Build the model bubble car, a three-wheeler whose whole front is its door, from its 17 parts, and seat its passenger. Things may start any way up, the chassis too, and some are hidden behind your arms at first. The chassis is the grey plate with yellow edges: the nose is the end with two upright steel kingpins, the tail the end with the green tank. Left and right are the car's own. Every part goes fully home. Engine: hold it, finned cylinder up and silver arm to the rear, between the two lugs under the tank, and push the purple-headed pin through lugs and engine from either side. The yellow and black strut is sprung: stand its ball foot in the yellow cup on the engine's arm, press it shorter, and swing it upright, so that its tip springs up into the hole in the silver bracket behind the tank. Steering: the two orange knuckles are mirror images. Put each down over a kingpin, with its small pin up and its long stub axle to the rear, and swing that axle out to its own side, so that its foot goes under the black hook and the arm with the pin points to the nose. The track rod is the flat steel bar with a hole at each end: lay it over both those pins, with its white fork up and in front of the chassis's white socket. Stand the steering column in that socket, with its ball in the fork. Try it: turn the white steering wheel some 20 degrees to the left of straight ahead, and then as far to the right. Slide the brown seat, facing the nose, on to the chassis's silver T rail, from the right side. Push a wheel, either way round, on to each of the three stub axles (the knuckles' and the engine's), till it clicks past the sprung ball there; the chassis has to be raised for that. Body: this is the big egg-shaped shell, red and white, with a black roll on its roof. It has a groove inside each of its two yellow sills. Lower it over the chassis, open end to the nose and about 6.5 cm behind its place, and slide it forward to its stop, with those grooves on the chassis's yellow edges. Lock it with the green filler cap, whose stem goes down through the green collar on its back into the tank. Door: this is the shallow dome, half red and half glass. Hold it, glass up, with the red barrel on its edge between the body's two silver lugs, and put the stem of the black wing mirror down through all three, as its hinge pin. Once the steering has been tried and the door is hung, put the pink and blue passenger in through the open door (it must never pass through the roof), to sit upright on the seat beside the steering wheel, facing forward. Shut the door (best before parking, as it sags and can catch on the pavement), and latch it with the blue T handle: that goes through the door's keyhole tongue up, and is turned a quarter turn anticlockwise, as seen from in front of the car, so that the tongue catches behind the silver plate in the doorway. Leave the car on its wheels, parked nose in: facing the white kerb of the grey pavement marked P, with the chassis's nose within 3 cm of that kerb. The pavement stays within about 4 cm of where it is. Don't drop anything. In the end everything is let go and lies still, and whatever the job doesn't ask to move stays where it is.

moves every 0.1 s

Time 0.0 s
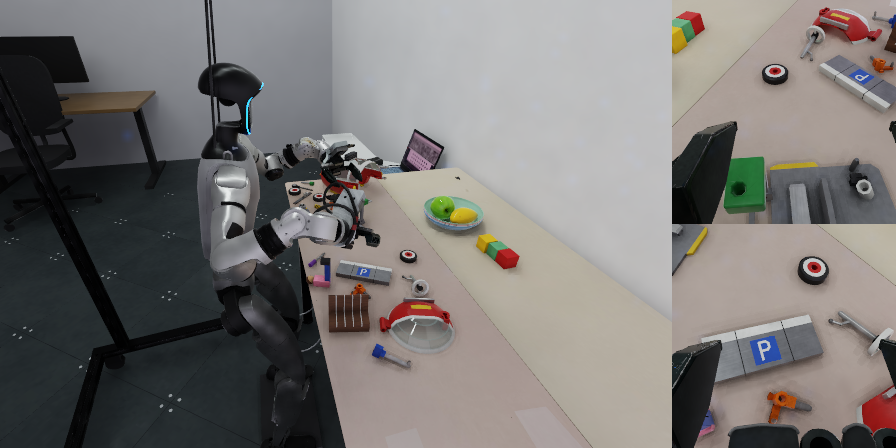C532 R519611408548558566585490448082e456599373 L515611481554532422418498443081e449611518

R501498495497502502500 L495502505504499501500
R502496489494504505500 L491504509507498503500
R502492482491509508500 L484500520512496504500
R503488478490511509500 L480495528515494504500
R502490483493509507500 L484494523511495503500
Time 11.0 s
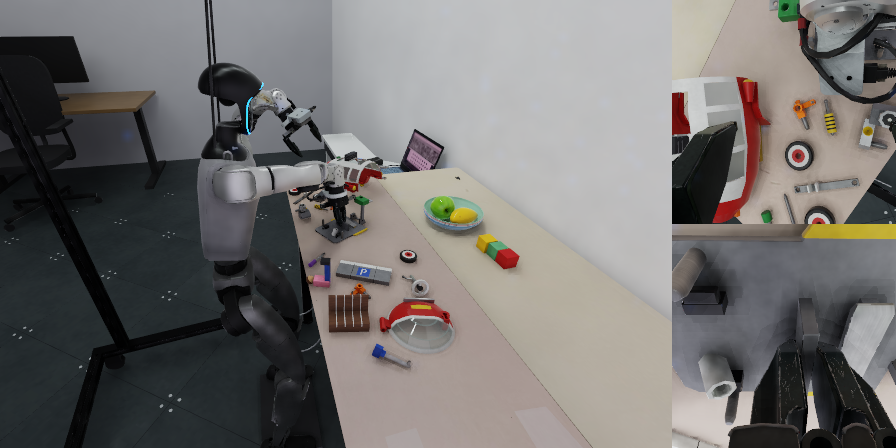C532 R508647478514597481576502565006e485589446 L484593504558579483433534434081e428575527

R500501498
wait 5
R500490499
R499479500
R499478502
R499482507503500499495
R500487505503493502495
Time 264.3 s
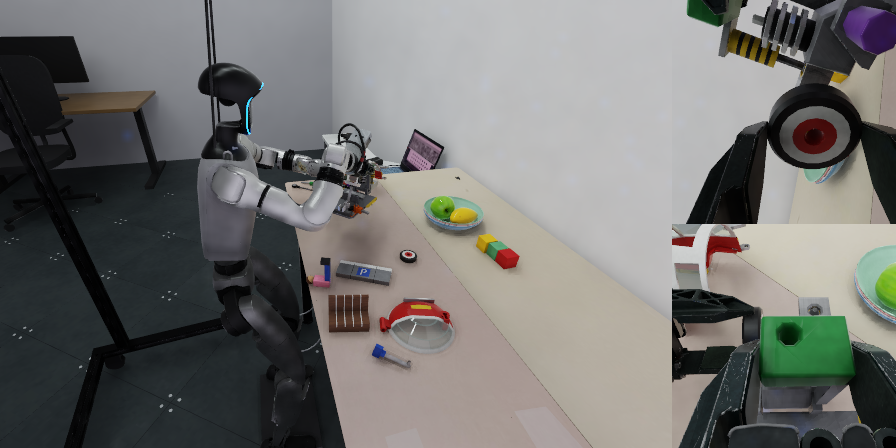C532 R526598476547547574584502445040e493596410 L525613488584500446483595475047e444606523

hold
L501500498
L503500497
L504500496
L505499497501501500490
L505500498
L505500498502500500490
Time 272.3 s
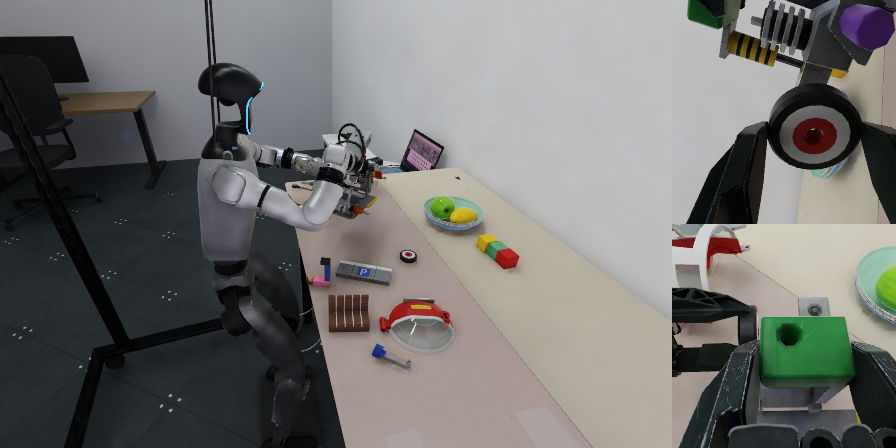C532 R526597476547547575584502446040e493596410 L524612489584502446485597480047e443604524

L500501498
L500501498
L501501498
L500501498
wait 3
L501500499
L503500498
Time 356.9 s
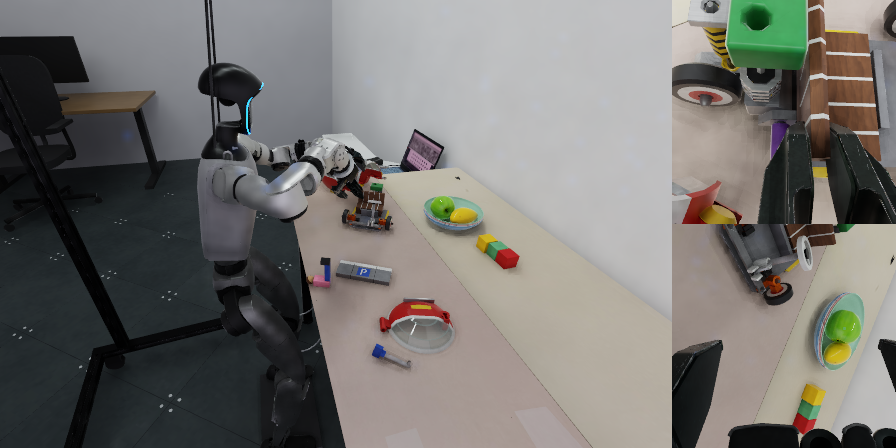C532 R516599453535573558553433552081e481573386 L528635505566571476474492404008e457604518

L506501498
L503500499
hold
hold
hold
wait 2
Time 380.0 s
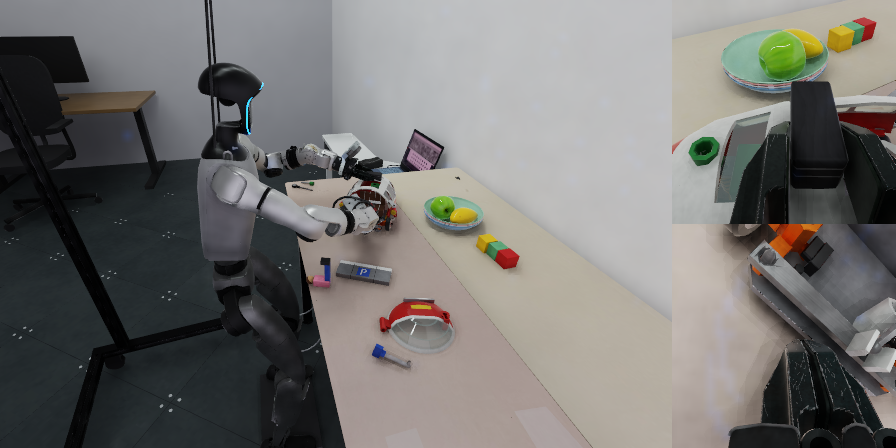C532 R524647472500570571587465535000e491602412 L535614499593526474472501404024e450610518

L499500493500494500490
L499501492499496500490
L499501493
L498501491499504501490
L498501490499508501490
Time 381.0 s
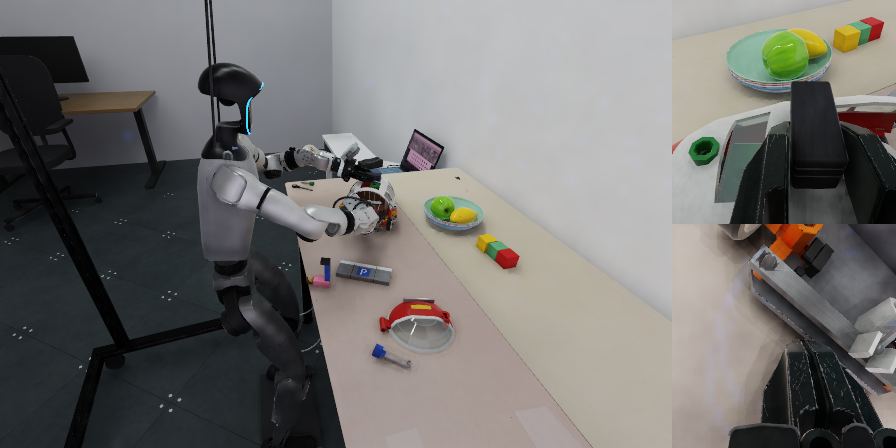C532 R524647472500571571587465535000e491602412 L534614497594526479477503403024e450611518

L499501488498502501490
L499502489497504501490
L499502489497504501490
L499502488498504501490
L499502488498504501490
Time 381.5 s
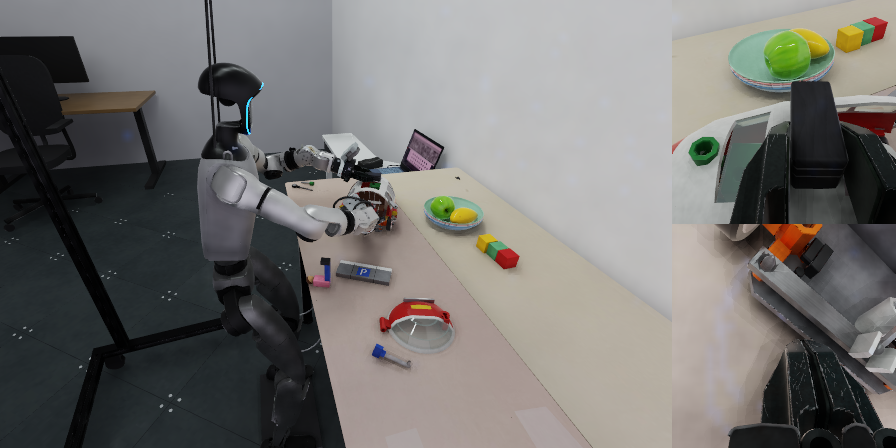C532 R524647472500571571587465535000e491602412 L534614496594526479478503403024e450611517

L499502489498504501490
L499501492499503500490
L499501498
hold
hold
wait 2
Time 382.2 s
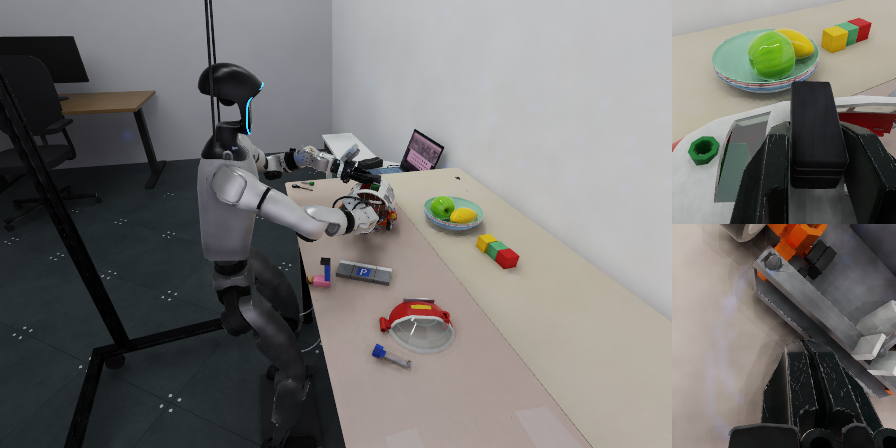C532 R524647472500570571587465535000e491602412 L534614493593526475474501403024e450612517

L501500503
L501500504
L501500504500500500514
L501500503500499500514
L501501504500499501511
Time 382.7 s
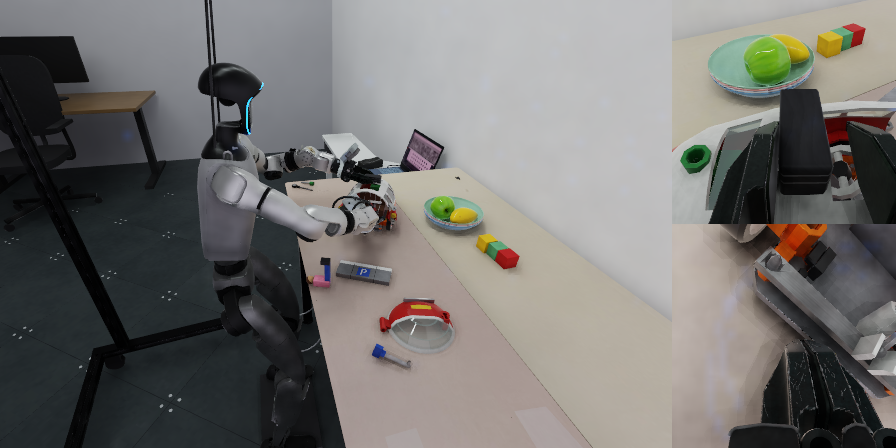C532 R524647472500570571587465535000e491602412 L534613493593524473472500404035e450612517

L500503506
L500503506
L500504506
L500503504
L500501503
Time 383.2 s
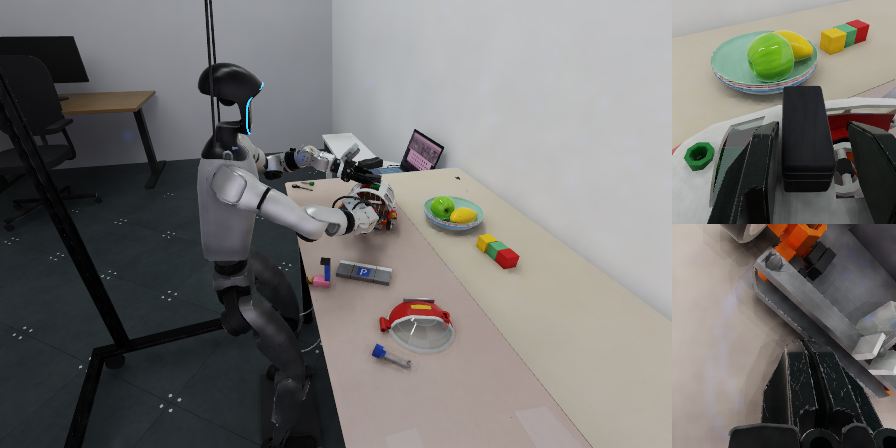C532 R524647472500570571587465535000e491602411 L534614494593526474473501404036e450612517

L500501502
R498497489
R496494481
R494495485
R494500495
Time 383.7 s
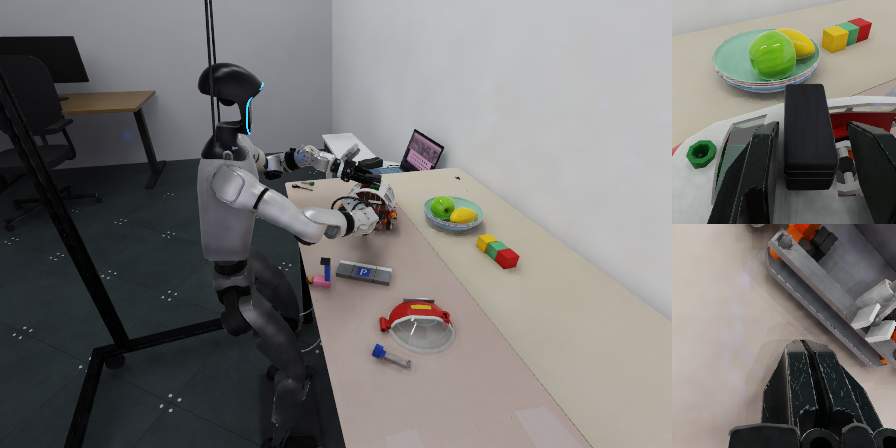C532 R523645468500570571586464536000e491601406 L534614494593526475474501403036e450611517

R497502500
R500503498 L494498502
R500503498 L489497503
R500503498 L486496502
R500502498 L490497500
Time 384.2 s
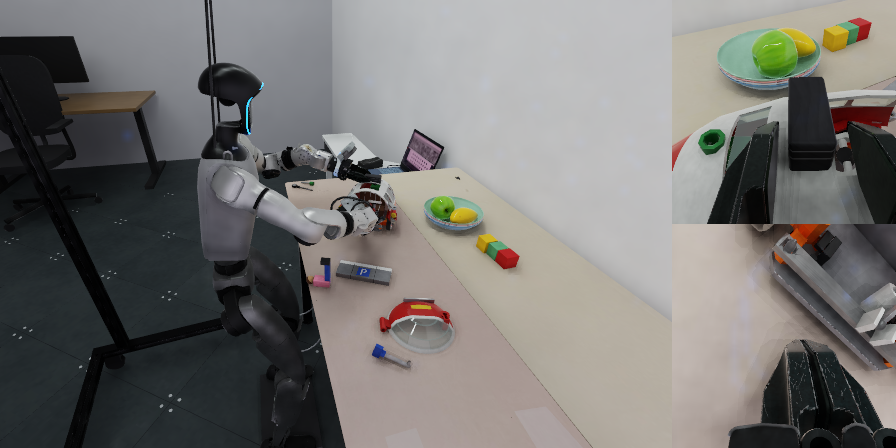C532 R523645468499570571586464536000e490601406 L531613495593526475474501403036e448611519

L492498500
L492499501
L491500501
L491499501
L491499501
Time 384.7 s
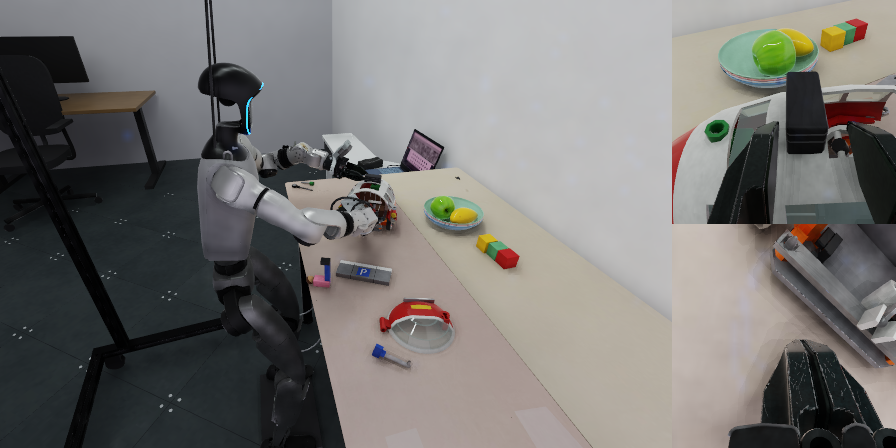C532 R523645467500570571587465535000e490601406 L527612496593525475474501403036e445611520

L493499501
L496500500
L498501500
L498503500
L498503500
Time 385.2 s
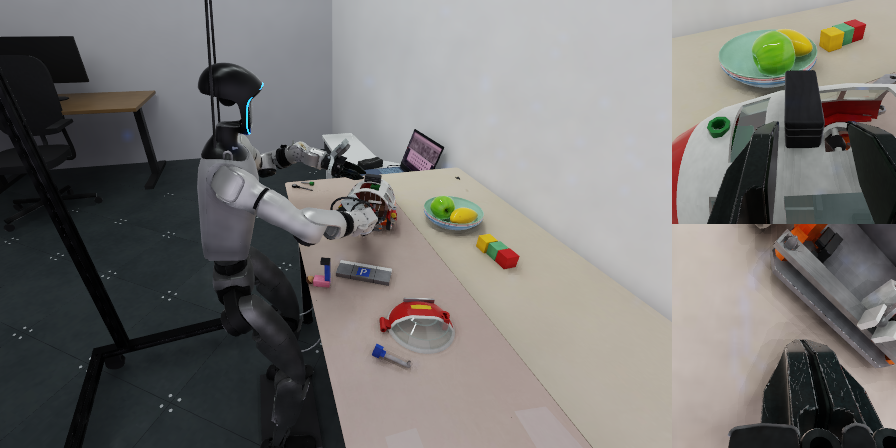C532 R523645467500570571587465535000e490601406 L526611496593525475474501404036e444611520

L499502500
hold
hold
L492498502
L485496504
L484501517504500504493
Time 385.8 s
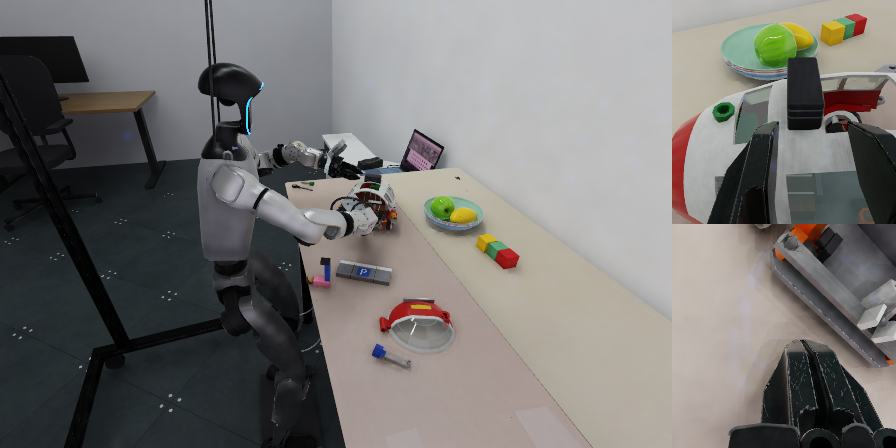C532 R523645467500570571587465535000e490601406 L523612498593527475474501403035e441610522

L488507528508500508493
L492510531509499509500
L491515532508499512500
L489517533508499514500
L490515529507499512500
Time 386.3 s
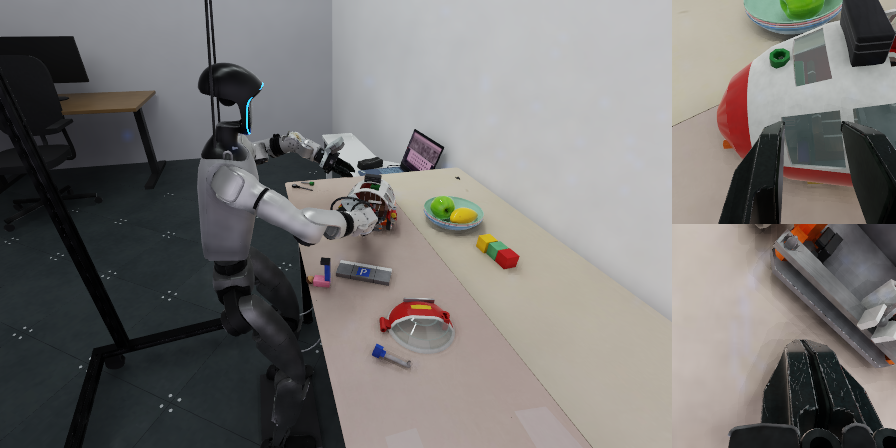C532 R523645467500570571587465535000e490601406 L518616511587545480473510404030e436602526

L487515530507499513500
L484516533507499514500
L486515529506498513500
L485514529505498513500
L481513532506498515500
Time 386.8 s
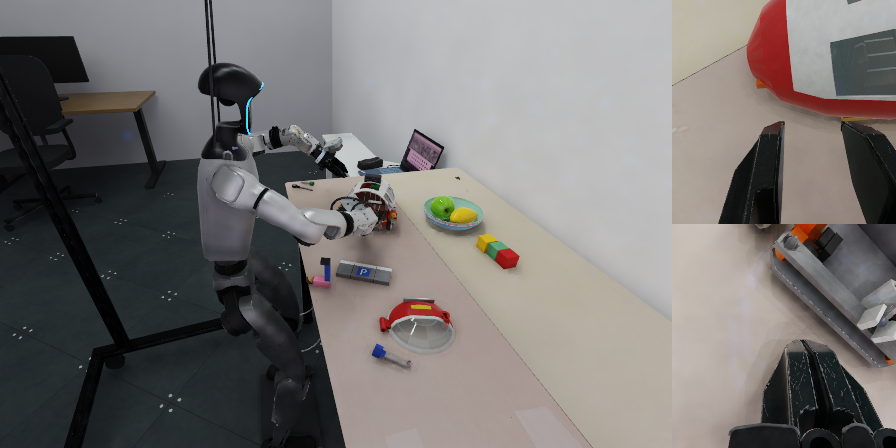C532 R523645467500570571587465535000e490601406 L511622522577562485471513405030e434595528

L483509532507498513500
L481508530506497514500
L479507533506497515500
L479506532506496513500
L478506532506496514500
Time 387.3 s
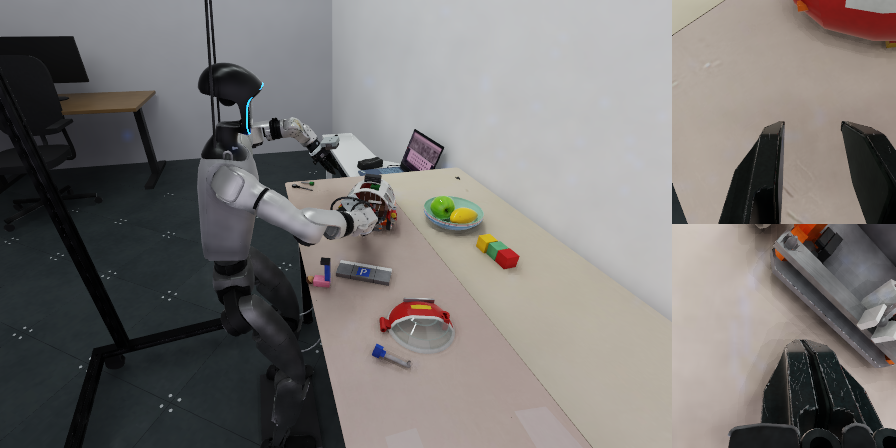C532 R523645467500570571587465535000e490601406 L503624534563577493470515406030e433587529

L475505534506495515500
L477504532506495513500
L474506532507495515500
L471506533508496517500
L478504527507496514500
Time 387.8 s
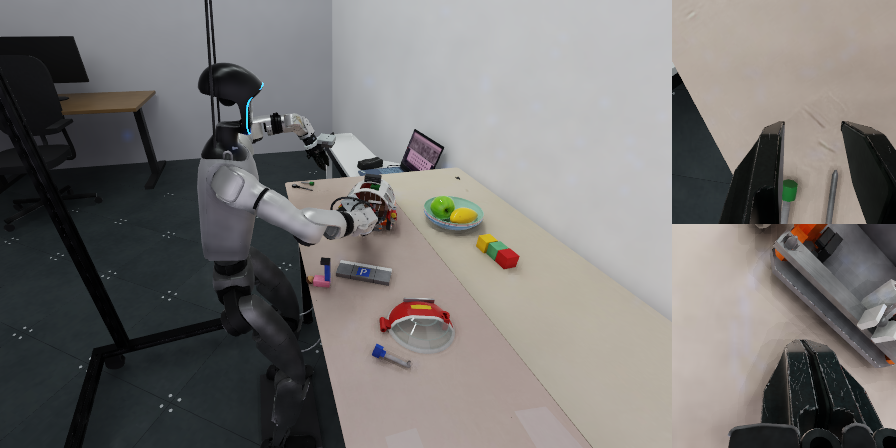C532 R523645467500570571587465535000e490601406 L494625545546589502470518406030e434583529

L477509525507496515500
L477511523508497518500
L476515522510497521500
L478517519510498522500
L483514514507498516500
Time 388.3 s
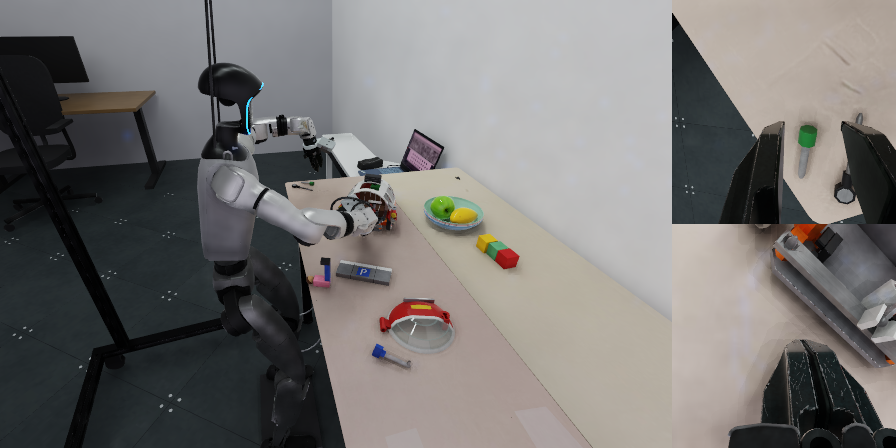C532 R523645467500570571587465535000e490601406 L487630552523596512466520408030e439584529

L485512512507496514500
L487512509507495514500
L488511508507496514500
L490506509505496509500
L490505508504496508500
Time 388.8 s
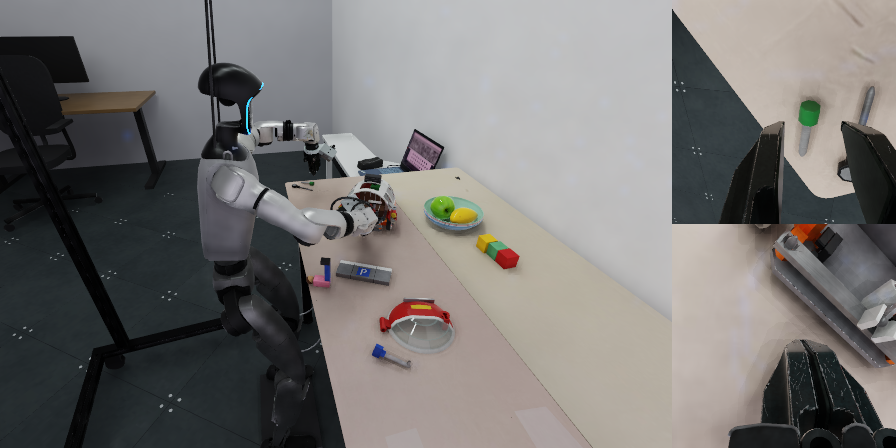C532 R523645467500570571587465535000e490601406 L484634553507598519465520408030e443586528

L491505506504495507500
L491505505505495508500
L490505506505495508500
L491505505505495508500
L492503506504496506500
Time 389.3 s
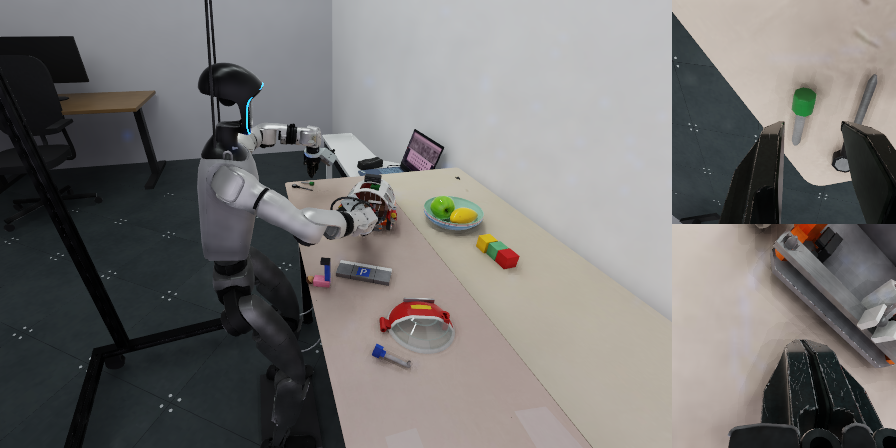C532 R523645467500570571587465535000e490601406 L481637553496597523467520408030e446587527

L494501506503497504500
L497499505502498502500
L498499504
L498499504
L498499504
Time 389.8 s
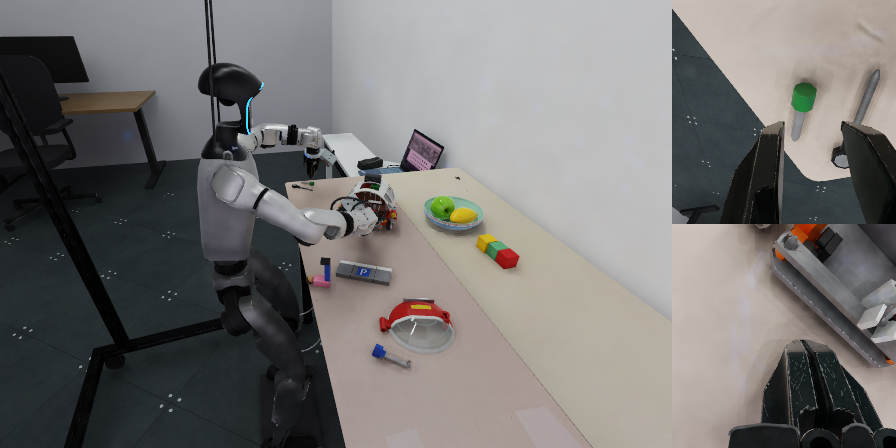C532 R523645467500570571587465535000e490601406 L481637554494597524468520407030e447587527

L498499504
L499499503
hold
hold
hold
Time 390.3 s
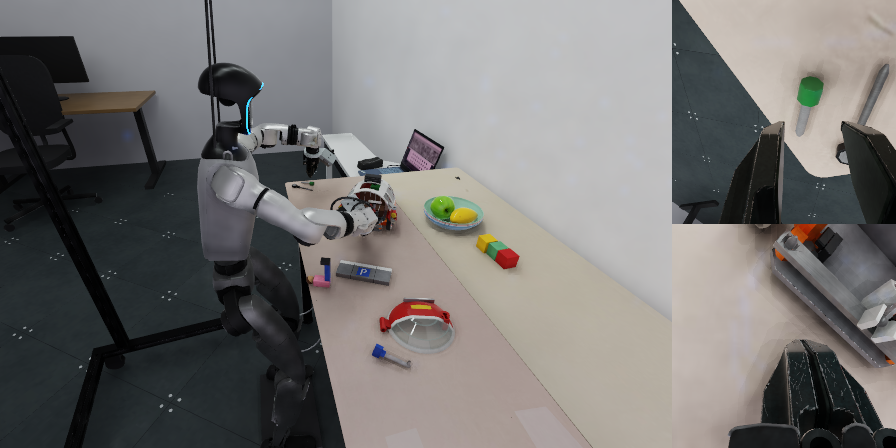C532 R523645467500570571587465535000e490601406 L480637555493597525469521407030e447587527

hold
L501508501501503499500
L501515502501505499500
L501514501500504499500
L503511500500504498500
L501511501500504498500
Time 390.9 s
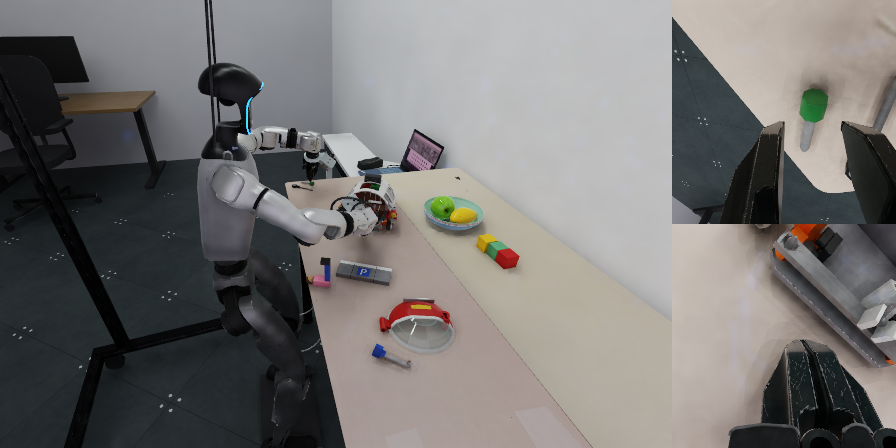C532 R523645467500570571587465535000e490601406 L480641556494596527464523410030e446590527

L501511501500504499500
L502510500500503499500
L502507500
L500507501
L500507502
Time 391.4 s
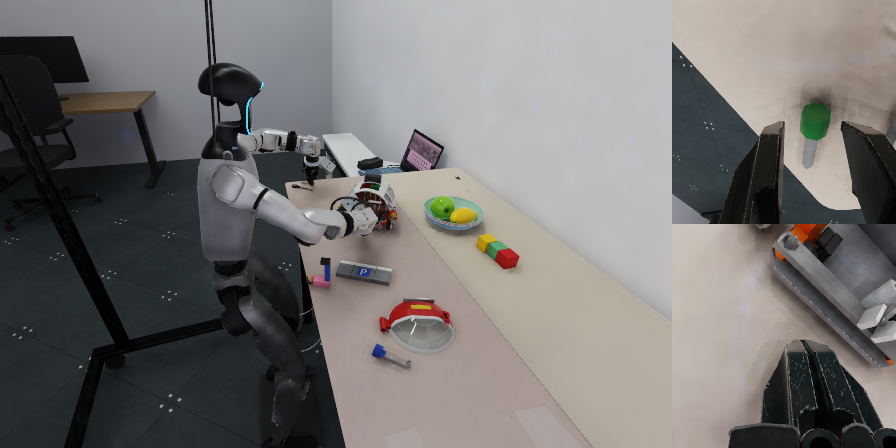C532 R523645467500570571587465535000e490601406 L480645556496596528461525411030e446591527

L499509502
L499506501
L499503500499500499470
L499501499499500499470
L499501499499500500484
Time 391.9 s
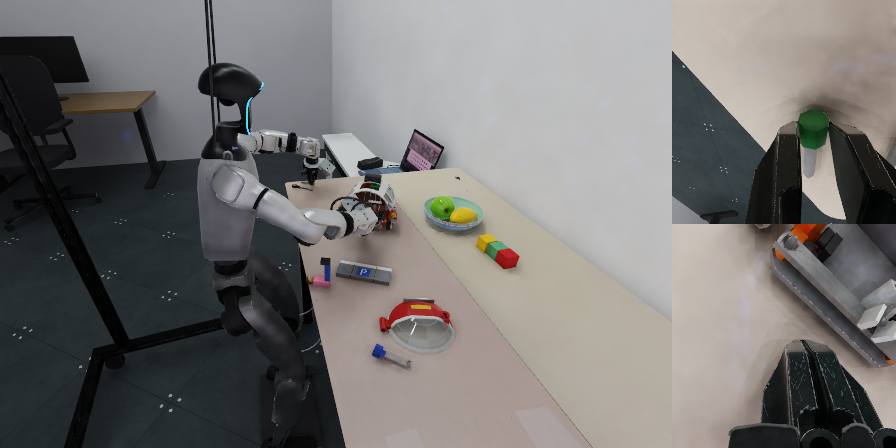C532 R523645467500570571587465535000e490601406 L480647557497596528461525411016e446592527

L499501499499500500485
L499501499499500500485
hold
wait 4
L499490500
L499479500
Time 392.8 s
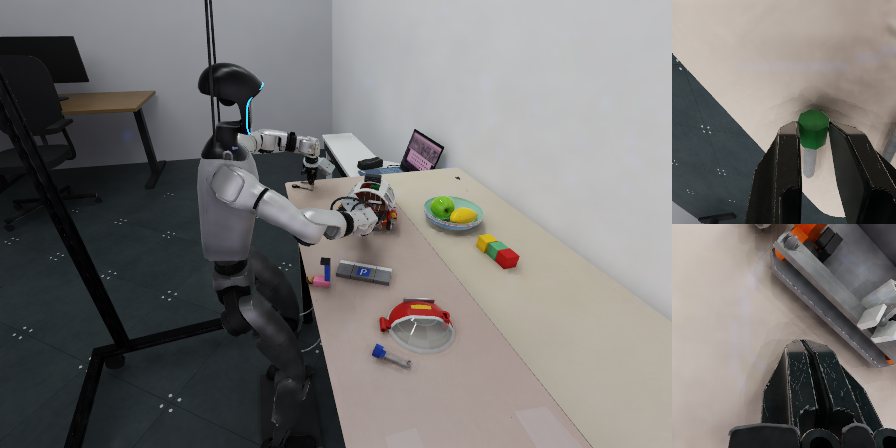C532 R523645467500570571587465535000e490601406 L480645557497596526461523411016e445592527

L512476493497501494490
L525480487494502488490
L533483481490502484490
L536481480489502482490
L535479480488502481490
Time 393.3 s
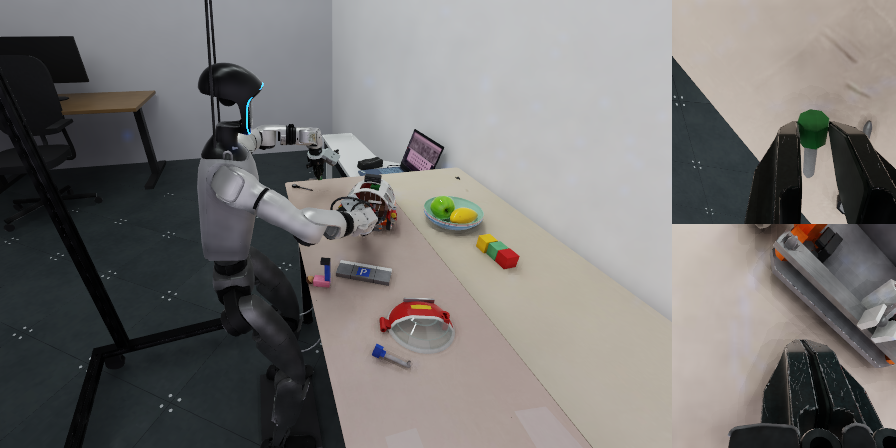C532 R523645467500570571587465535000e490601406 L490637550514598514463519409016e445588527

L534476482488502481490
L533472483489502480490
L532471485489501480490
L531470484489502480490
L531470485490502480490
